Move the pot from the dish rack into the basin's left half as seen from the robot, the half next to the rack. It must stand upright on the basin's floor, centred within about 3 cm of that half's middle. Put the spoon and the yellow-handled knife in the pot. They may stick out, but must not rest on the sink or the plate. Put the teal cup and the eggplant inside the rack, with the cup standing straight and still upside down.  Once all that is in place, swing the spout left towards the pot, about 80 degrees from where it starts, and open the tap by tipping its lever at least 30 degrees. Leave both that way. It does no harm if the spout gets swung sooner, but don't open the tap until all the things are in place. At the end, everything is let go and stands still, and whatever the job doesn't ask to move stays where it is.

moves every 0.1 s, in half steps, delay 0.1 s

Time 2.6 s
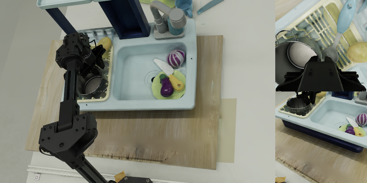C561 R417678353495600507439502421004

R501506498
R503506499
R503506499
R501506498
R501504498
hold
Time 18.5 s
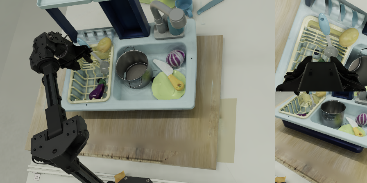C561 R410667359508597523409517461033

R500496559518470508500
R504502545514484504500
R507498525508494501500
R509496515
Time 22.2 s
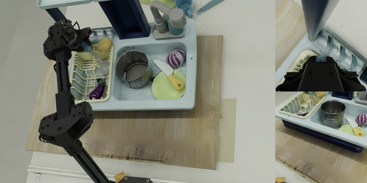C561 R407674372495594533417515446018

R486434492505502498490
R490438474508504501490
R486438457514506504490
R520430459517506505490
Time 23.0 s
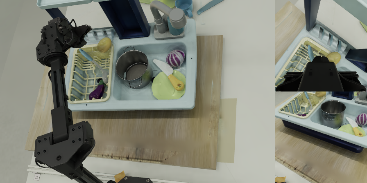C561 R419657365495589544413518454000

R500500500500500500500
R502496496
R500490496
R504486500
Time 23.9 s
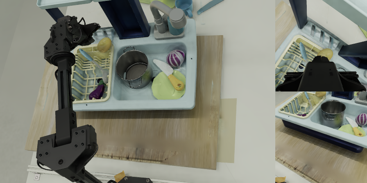C561 R419657365495590544413518454000

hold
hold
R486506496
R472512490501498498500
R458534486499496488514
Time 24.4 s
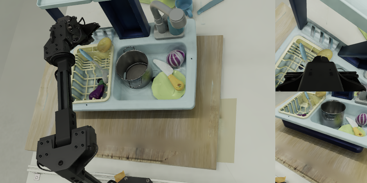C561 R419658364496589545413519455001

R448552484497496481505
R444560484496490474520
R449556487498488471517
R461550494497490477514
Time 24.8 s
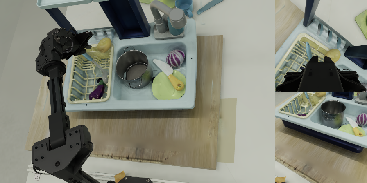C561 R412666363510588546419534452022

R471538496497492486500
R482524496497496492500
R489512495
R492508499
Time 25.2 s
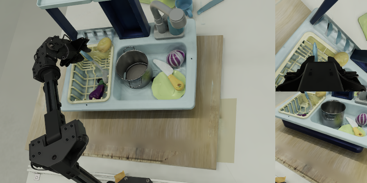C561 R410669363513588546422538450024

R493506497
R493506497
R493506497
R495506498
R496504498
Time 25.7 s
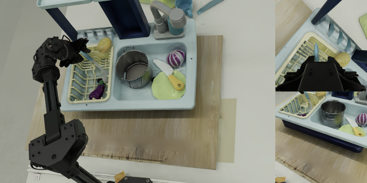C561 R409670362513588546423538449024

hold
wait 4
R497510503502500496500
R494522504501498494500
R493530506499496493500
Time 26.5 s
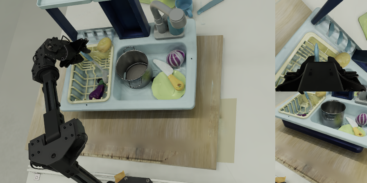C561 R408672363516587546424540449024

R496534509500498491500
R505520518502500495500
R511508525505502498500
R508504521
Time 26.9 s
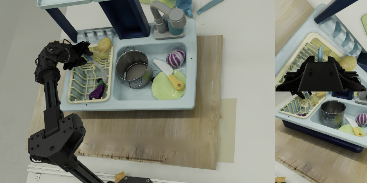C561 R408678364520587545426543448024

R508508512
R504502511504500502475
R503496508504500502475
R506496507502502501488
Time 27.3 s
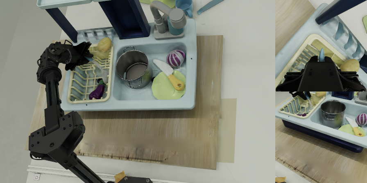C561 R408679365519587546426544448009

R504494506502502501491
R504494506504500502491
R506494507504502502491
R504496506
R505496504
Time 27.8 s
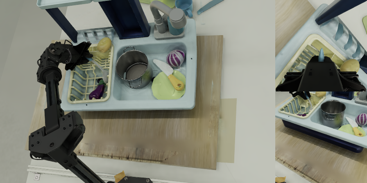C561 R408679365519587546426544449009

R503496503
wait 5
R500494500496498500491
R498488499494498499491
R499468502
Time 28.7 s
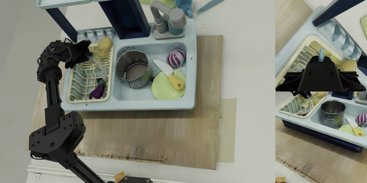C561 R409676367519586547426544450009

R497456501497498501491
R499446502
R502444501
R507432499503500503491
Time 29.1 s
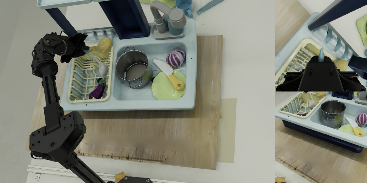C561 R409667368519587546426543449009

R511422496509500508491
R535432489512502512491
R556446483514502513491
R581468479518504514491
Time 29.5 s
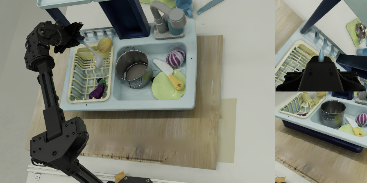C561 R414655367513583554422542454009

R598490475517506516491
R589516476513506515491
R579530480514506513491
R552534481508504508491
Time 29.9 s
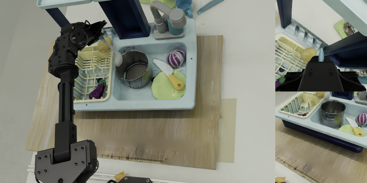C561 R432657364505577564416538462009

R533530484502504505491
R512516492
R503506493
R498502495
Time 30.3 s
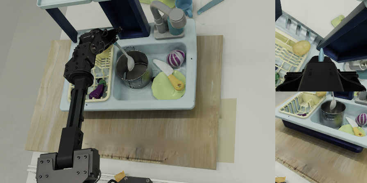C561 R435660363505576565414537464009

R496502494
R496502494
R496504494
R497502497
hold
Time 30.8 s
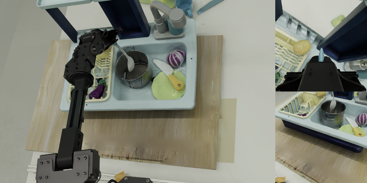C561 R435660363504576565415537463009

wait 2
R511514500499500502491
R525528502498502505491
R533538499499506508491
R537542496501508507491
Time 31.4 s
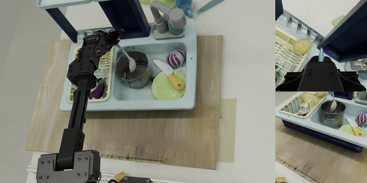C561 R437662363501575567413534464009

R527542494499506506491
R518542495498506505491
R512536497
R509534495
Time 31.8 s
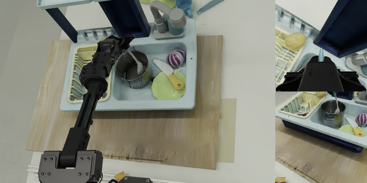C561 R440668362501574567411532466009

R506528496
R506524496
R504516500498500499515
R504512500496500498515
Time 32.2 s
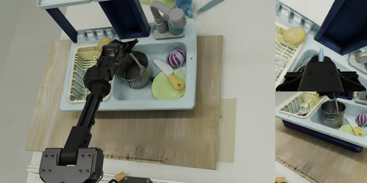C561 R441672362501574567411532466016

R503508499497500501511
R503508499
R503506499
R503508499
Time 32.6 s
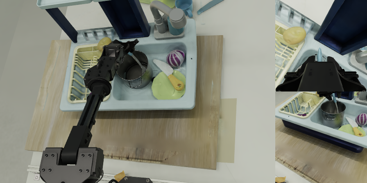C561 R441672362500574567411531466022

R502506501
R502504501
hold
hold
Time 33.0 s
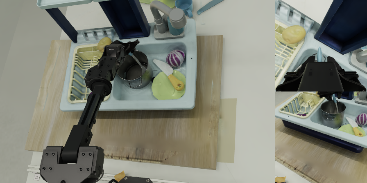C561 R442673361501575566411531466022

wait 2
R501486487
R503474473
R520470454489498500500
R536460442481494498500
R571474444466492492510
R597486448455490489510
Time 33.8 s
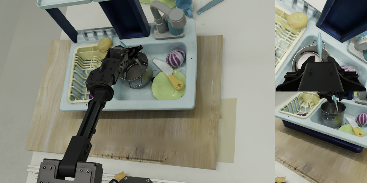C561 R448670349498586551414525455026

R599514463452490490508
R592542470452492490500
R563568480450492494500
R542572494457492494500
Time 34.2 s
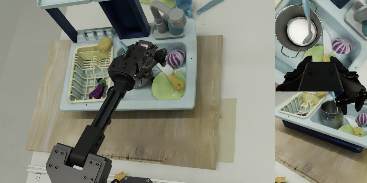C561 R464676343502598520419513442034

R515554505469490495500
R499538508479490497500
R494516508490494498500
R498502505
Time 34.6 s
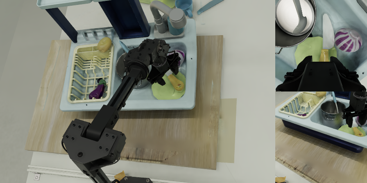C561 R468684343503600504422505438034

R494496504
R493494506
R493494506
R496494505
R497496503
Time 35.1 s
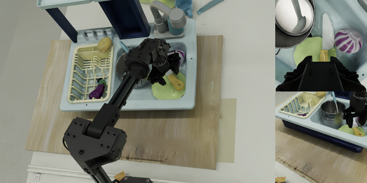C561 R467684344504600504422505437034

R499496502
R499498502
hold
hold
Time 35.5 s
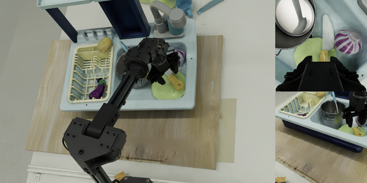C561 R467684344504600503423505437034

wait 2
R511510500
R521522503497502497500
R514532504495502498500
R500538504494500499500
R498540499494500499500
R500540491494500499500
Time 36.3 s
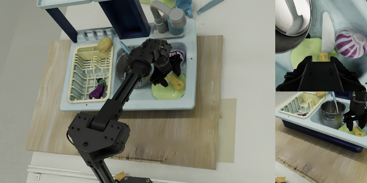C561 R469690344505600499424503436034

R500532491
R499522497
R497516497499502502465
R497512497499502502465
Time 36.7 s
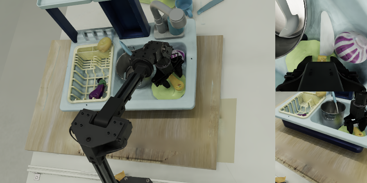C561 R469692344506600498424503435022

R499508497500502500479
R499508497500502500479
R499508497500502500479
R497508497
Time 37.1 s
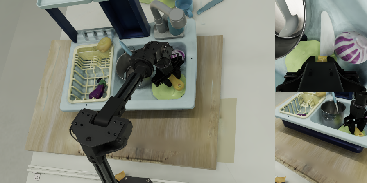C561 R469692345506600499423504436022

R499506497
R500506496
R499504497
R499504497
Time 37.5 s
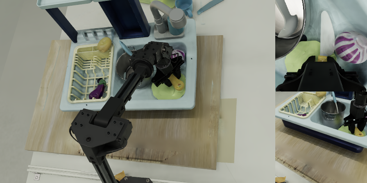C561 R469692345506600500423504436022

hold
R499482502500498500490
R501460503503496499490
R506448496504498502490
R514438489503504503490
R519424486506504501490
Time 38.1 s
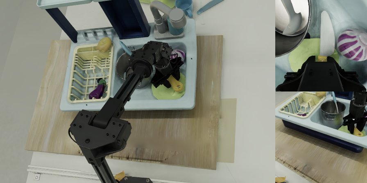C561 R468688342505600495423501436022

R518422484
R526412481504498495490
R532404477502496490490
R520396480491484470490
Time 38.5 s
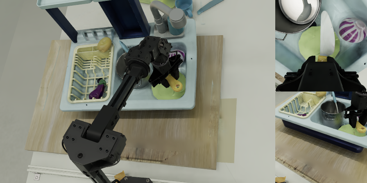C561 R471675337509599492425501434022

R509390484480472452490
R481408505478470451490
R450430524478470455490
R432456531472470453490
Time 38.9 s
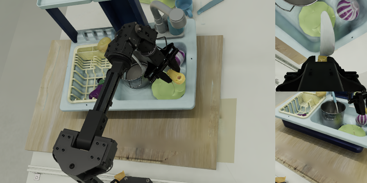C561 R470661336540589480439510421022

R420472537472468449490
R418502532467466451490
R422520523467468455490
R444520513478480471490
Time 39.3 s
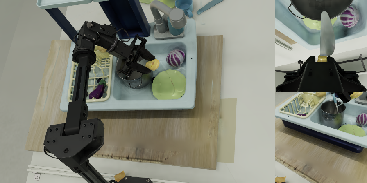C561 R455661342575562477464509407022

R462514512488490482490
R485502504495498491490
R496494500
R501488498
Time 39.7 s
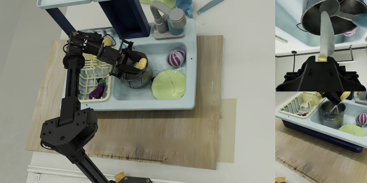C561 R452664343579557476467506406022

R501488498
R501486498
R501486498
R500490500
R500494500
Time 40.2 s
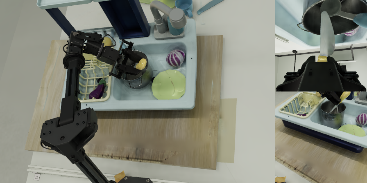C561 R452664343579556475467505406022

R500496500
hold
R486504511503500503490
R475510522504500506490
R470526528506498507490
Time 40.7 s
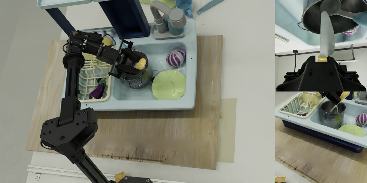C561 R450664345579557476466508406022

R474542526504496506490
R480550515498494504490
R486548507495496502490
R490540502
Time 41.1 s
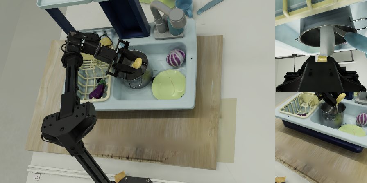C561 R447670347579557477467507406022

R491536505
R493528506
R494524504
R495518502499498502514
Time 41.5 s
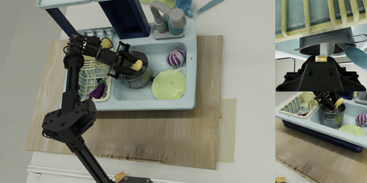C561 R447674348578557477467507406022

R496512500499498502513
R497508501501498503510
R497508501
R496508500
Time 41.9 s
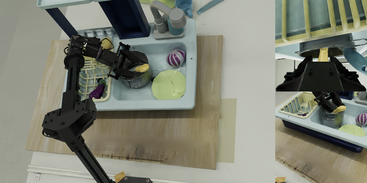C561 R446675348579557477467508406033

R496508500
R497504501
hold
hold
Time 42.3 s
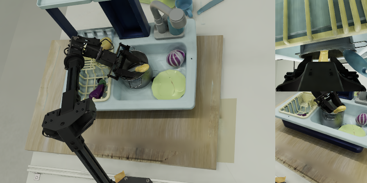C561 R446675348578558478467507406033

hold
R487480505501500503500
R474456508502500505500
R488442488503502512500
R506434472505504519500
R536430452516504538506
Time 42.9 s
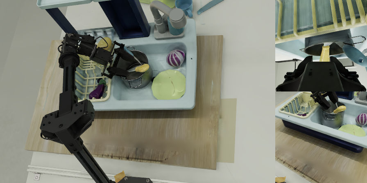C561 R442669347573565479467507406033

R555434443530502552506
R591458437534506561510
R613476431536510564508
R625504450531514564506
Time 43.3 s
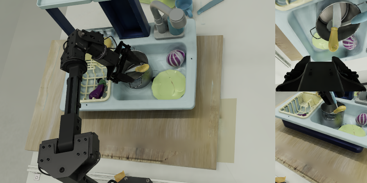C561 R456662335531595497465509407045

R630522472529516563500
R629522510530516561500
R624522537529516563500
R610528568528512567500
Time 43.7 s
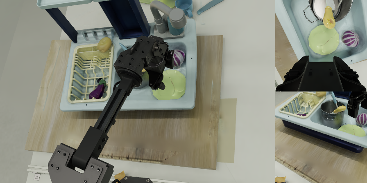C561 R474666338489598516458510410047

R599528578526510566500
R577526588525508568500
R559524595523506567500
R518514589518502554500
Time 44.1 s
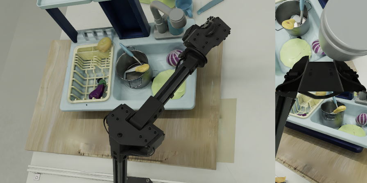C561 R487667358446576536450506414047

R484504582514498543500
R473498556509496524500
R478498534508498508500
R482498516
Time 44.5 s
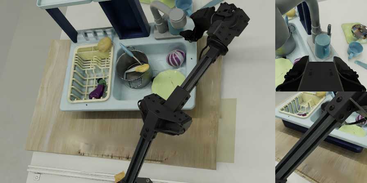C561 R485668369433561542448502415047

R493496506
R504496502
R504496500
R504496500
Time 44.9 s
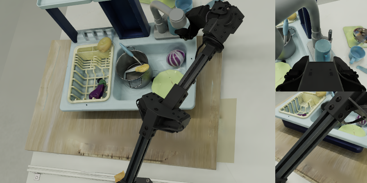C561 R484667370432560542449502414047

R504496500
R503498499
hold
hold
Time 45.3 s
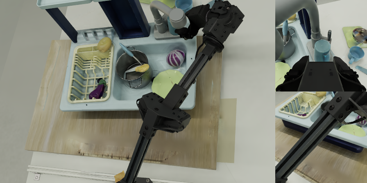C561 R484667370432560542449503414047

R491494505
R481490514
R470490518501500503500
R460492522
R463500521
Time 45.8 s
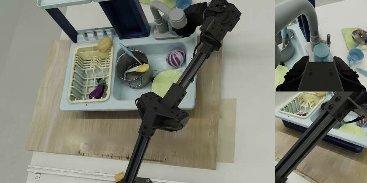C561 R480666373432560543448503414047

R469506517502496501500
R478506510
R484506506
R489502504500500500460
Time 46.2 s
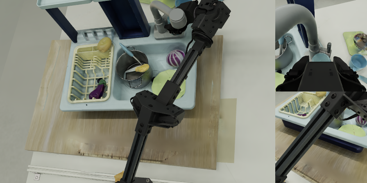C561 R476668375431559542448501414041

R492498503500498500460
R493496501503498499464
R496498500503498499464
R495496502501500498464
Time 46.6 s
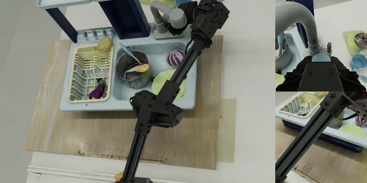C561 R476668375431559542448501414036

R496496500
R497498501
R497496501
hold
